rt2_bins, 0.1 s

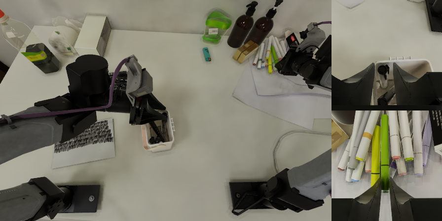R 477 -480 46, 85 -6 -53, -8 -100 -1, 12. L 225 4 157, 1 -97 -25, -99 -4 12, 28. Camera 53 0 564, 39 -1 -92, -2 -100 1

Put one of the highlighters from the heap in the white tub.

0 129 128 130 128 126 128 255 129 127 130 128 128 128 177
